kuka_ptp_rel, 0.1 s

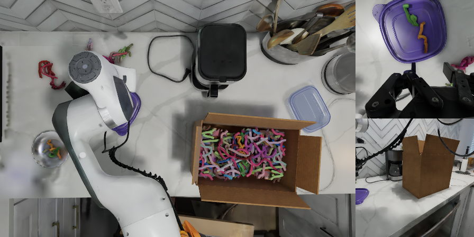R joints 23 34 9 -71 -5 108 70, 645 357 109, 1 1 -100, 63 78 2, 55. Camera 542 154 967, 3 -2 -100, 15 -99 3

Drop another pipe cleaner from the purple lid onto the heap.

PTP_REL {A1 0.11, A2 -0.08, A3 -0.15, A4 -0.18, A5 0.08, A6 0.21, A7 0.05}
GRIP(55.2)
